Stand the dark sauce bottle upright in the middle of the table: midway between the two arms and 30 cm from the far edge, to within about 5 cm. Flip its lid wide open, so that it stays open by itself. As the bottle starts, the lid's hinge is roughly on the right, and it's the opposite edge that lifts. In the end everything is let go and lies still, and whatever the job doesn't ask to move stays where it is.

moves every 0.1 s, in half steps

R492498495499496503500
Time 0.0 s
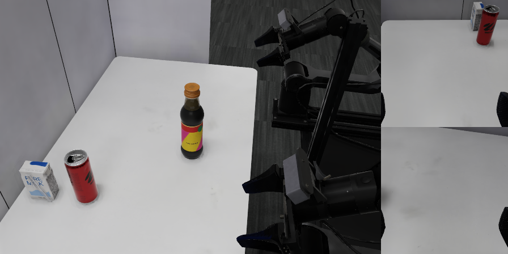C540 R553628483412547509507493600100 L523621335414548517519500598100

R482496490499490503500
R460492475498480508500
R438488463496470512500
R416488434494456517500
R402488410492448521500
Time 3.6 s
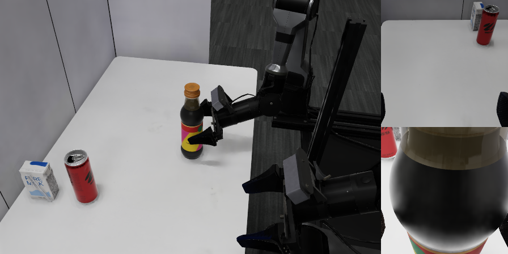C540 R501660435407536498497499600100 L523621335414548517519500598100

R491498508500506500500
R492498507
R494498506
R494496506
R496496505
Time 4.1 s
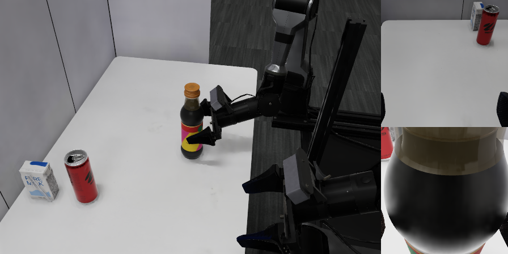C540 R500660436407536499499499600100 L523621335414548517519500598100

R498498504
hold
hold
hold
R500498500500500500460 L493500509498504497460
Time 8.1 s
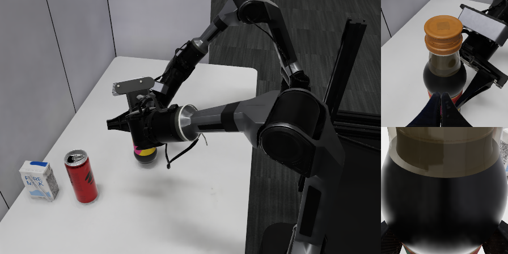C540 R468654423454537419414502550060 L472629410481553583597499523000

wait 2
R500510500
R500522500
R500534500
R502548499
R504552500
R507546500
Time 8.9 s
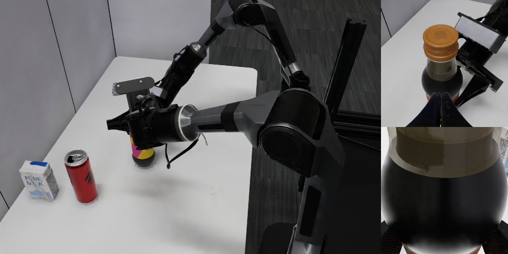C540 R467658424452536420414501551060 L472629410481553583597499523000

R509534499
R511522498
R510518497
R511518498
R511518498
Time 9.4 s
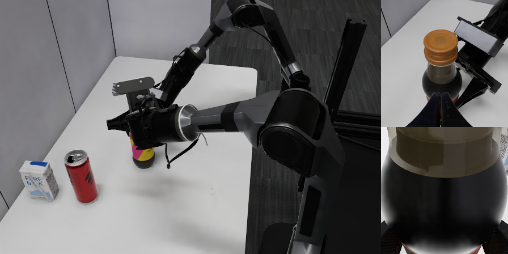C540 R467660423452536420414501551060 L472629410481553583597499523000

R511518498
R511518498
R507516500
R504514500
R504514500
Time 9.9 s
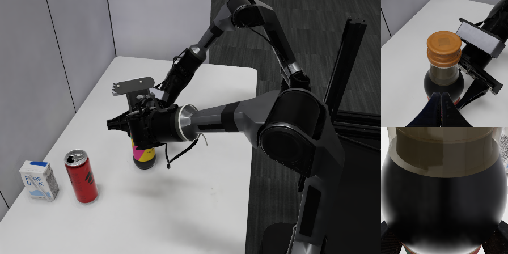C540 R468660423453535419413500550060 L472629410481553583597499523000

R503514501
R504514502 L498502508
R504512502 L495506519
R504512502 L492510530
R503512501 L488512538
R503512501 L486510534
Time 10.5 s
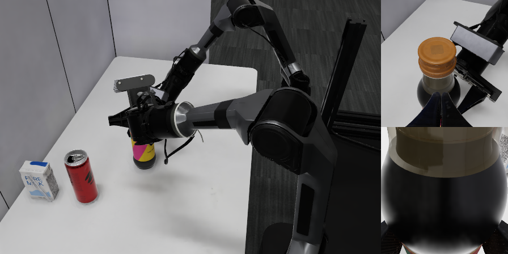C540 R468660423453535419413500550060 L473630416484553583598499520000

R501510502 L485508533
R501510502 L485504525
R501510502 L487500522
R501510502 L489492513
R501508502 L491488508
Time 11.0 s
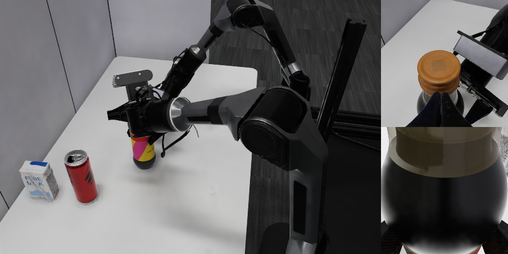C540 R467659423453535419414501550060 L471630421483553583598499521000

R503508501 L493486504
R503508501 L497486502
R503508501 L496484500
R503508501 L495480499
R503508501 L496476500
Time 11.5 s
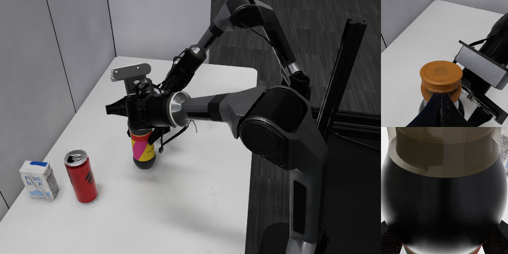C540 R467659423453535419414501551060 L470627422482553583597498522000

R503508501 L499474503
R503506501 L500474512
R503506501 L500474519
R503506501 L497480530
R503506501 L497492537
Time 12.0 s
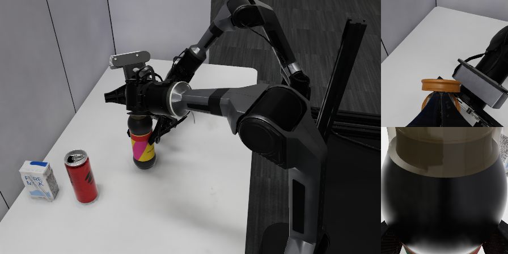C540 R468659423453535419414501550060 L470622427482552583598499522000

R501506502 L494502541
R501506502 L491506540
R500506500 L487504533
R500506500 L486502527498496504500
R501504502 L488500514498496504500
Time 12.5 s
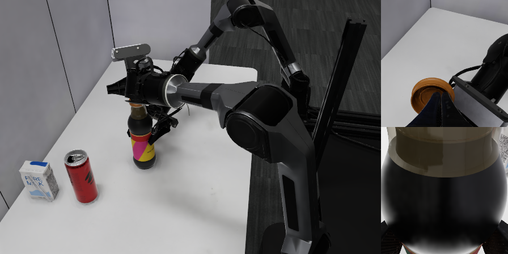C540 R468659423453535419414501550060 L470623435484553583598498520000

R501504502 L490500506498496504500
R501504502 L490500499498496504500
L489500497499496503500
L489500497
L489500497
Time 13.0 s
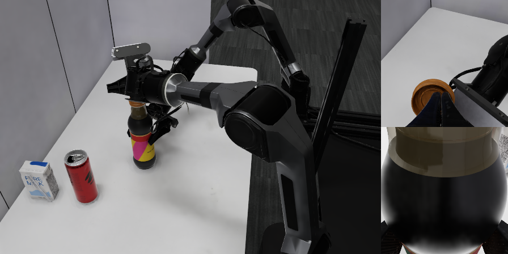C540 R468659423453535419414501550060 L470623435484553583598498520000

L491500496
L493500497
L496500498
hold
hold
hold
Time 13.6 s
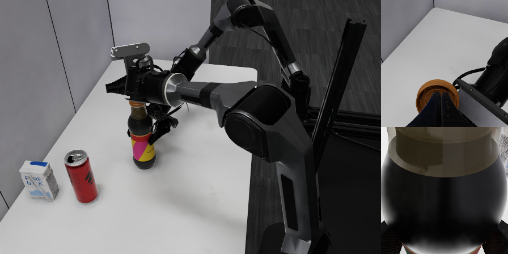C540 R468659423453535419414501550060 L469623435482553583598499521000

R498502501500500500540 L502498485
R500502500500500500540 L504494472
R504494511500500500533 L512488439
R505474520499500505514 L519480414
R519454547498500508500 L526474399
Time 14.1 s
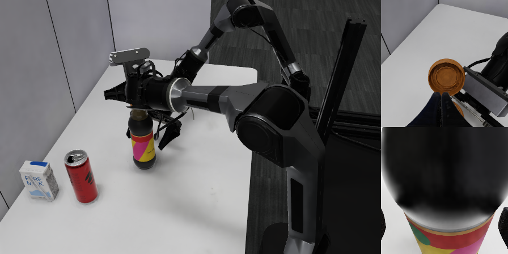C540 R471663425455539420414504551099 L469621425480554582597500524000

R531436572496498509500 L532472397
R540424586494498510500 L529476420
R542420586494496510500 L523482442
R535430566494496510500 L517490469
R525442546494496510500 L516494488
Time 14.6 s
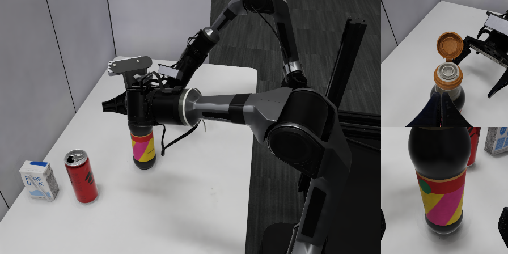C540 R479654441454539420415504552099 L471618411480554582597501524000

R513456522496496509500 L514496496
R505464509496496509500 L512496500
R500468500496496509500 L513496502
R497470499494496510500 L513496502
R497470499496496512500 L510496501
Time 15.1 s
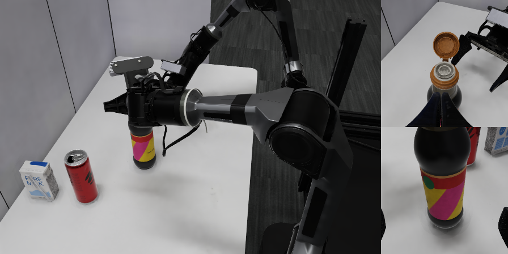C540 R480653443454538420414505551099 L473617411481553582597500523000

R496470500497496511500 L505498501
R495474499498498508500
R495482499498498508500
R496488500
R496492500
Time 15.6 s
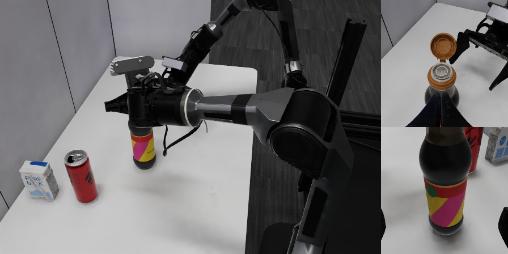C540 R481650443454535418413502550099 L473617411482553583598499522000

R494496501
R496498500
hold
hold
hold
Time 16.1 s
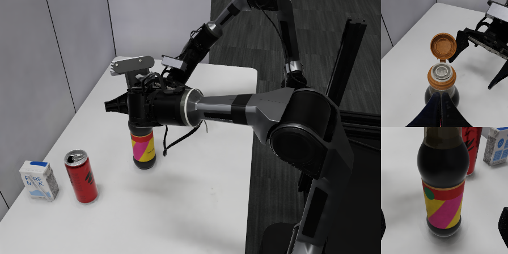C540 R480649443454535418413501550099 L473617411482553583598499522000

hold
hold
hold
hold
hold
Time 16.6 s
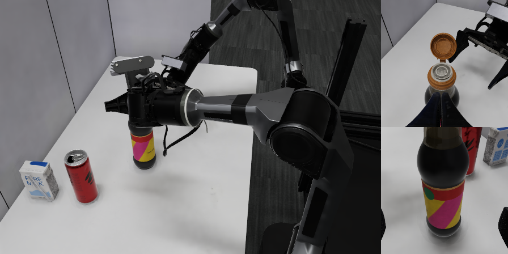C540 R480649443454535418413501550099 L473617411482553583598499522000

hold
hold
hold
hold
hold
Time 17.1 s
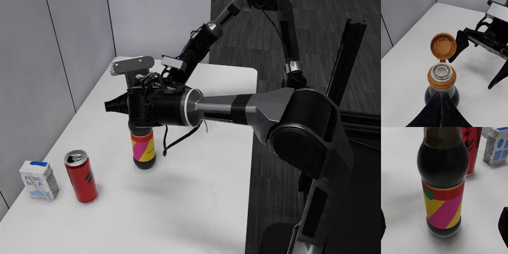C540 R480649443454535418413501550099 L473617411482553583598499522000

done
